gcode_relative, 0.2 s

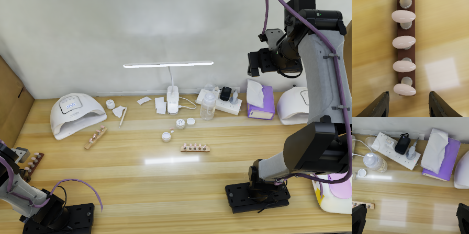R 269 -351 316, 47 0 -88, 0 -100 0, 90. L 156 467 28, 34 -8 -94, -34 -94 -5, 38. Camera -222 -15 781, 60 -8 -79, -13 -99 0

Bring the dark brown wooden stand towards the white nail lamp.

T2 G91 G1 X0.3 Y-0.5 Z-5.8
